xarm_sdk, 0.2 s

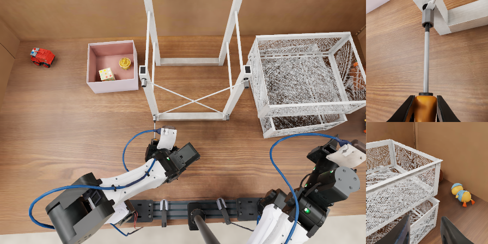R 175 -405 259, 74 -64 -19, -65 -76 0, 29. L 233 140 73, 67 35 -65, 2 -89 -46, 20. Camera 19 47 893, 33 -1 -94, -2 -100 0
right.set_servo_cartesian([175.3, -404.6, 259.2, 178.8, -79.2, -39.7])
right.set_gripper_position(254)
left.set_servo_cartesian([233.1, 139.7, 73.5, -145.2, -37.2, -21.6])
left.set_gripper_position(178)

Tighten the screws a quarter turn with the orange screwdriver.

right.set_servo_cartesian([175.4, -404.7, 259.2, 179.1, -79.2, -40.0])
right.set_gripper_position(246)
left.set_servo_cartesian([235.9, 140.7, 72.5, -145.2, -37.2, -21.9])
left.set_gripper_position(0)
